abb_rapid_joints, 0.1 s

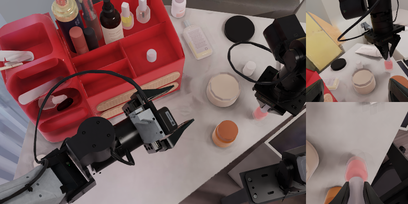R joints 3 67 45 -69 -3 54, 162 -291 80, -1 5 -100, -77 -64 -2, 16. L joints -64 80 30 43 6 16, 168 -73 201, 34 -93 -11, -92 -30 -26, 71. Camera -39 24 829, 34 -8 -94, -23 -97 0
T_ROB_R: MoveAbsJ [3.5,66.9,45.2,-69.1,-2.9,53.9], vmax, fine, tool0;
T_ROB_R: g_MoveTo 16.4;
T_ROB_L: MoveAbsJ [-63.6,79.5,30.5,42.8,6.0,15.9], vmax, fine, tool0;
T_ROB_L: g_MoveTo 71.0;

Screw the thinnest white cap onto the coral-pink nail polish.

T_ROB_R: MoveAbsJ [4.1,67.4,43.3,-66.5,-0.4,54.0], vmax, fine, tool0;
T_ROB_R: g_MoveTo 0.0;
T_ROB_L: MoveAbsJ [-63.2,79.8,28.4,41.5,7.2,14.7], vmax, fine, tool0;
T_ROB_L: g_MoveTo 71.4;
